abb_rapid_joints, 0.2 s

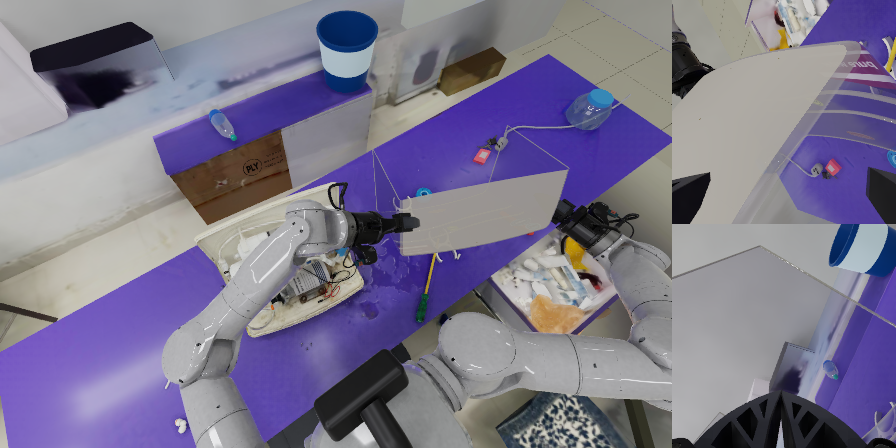R joints -23 44 -21 -75 137 37 70, 165 -662 293, 100 8 -5, -2 -32 -95, 0. L joints 13 -87 -24 -90 23 -40 -43, 286 -295 336, -23 -85 -48, 50 32 -81, 90. Camera 82 29 1018, 39 -25 -89, -55 -84 0
T_ROB_R: MoveAbsJ [-23.3,43.5,-21.3,-75.0,137.1,37.1,69.7], vmax, fine, tool0;
T_ROB_R: g_MoveTo 0.0;
T_ROB_L: MoveAbsJ [13.1,-86.5,-24.1,-90.3,22.9,-40.3,-43.4], vmax, fine, tool0;
T_ROB_L: g_MoveTo 89.6;

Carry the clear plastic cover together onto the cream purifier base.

T_ROB_R: MoveAbsJ [-24.0,46.1,-16.8,-78.7,137.3,36.6,69.7], vmax, fine, tool0;
T_ROB_L: MoveAbsJ [8.0,-88.3,-26.6,-85.3,7.1,-34.5,-50.5], vmax, fine, tool0;
T_ROB_L: g_MoveTo 87.5;
